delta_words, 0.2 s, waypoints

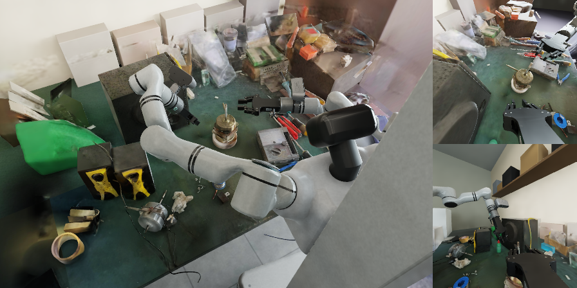R 94 810 829, -99 7 9, 9 0 100, 27. L -80 852 792, 36 87 35, 69 0 -72, 27. Camera 1015, 0 78 62, 100 0 0

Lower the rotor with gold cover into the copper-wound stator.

R right 2 down 6 away 1 tipright 1 open 1 L right 0 open 1
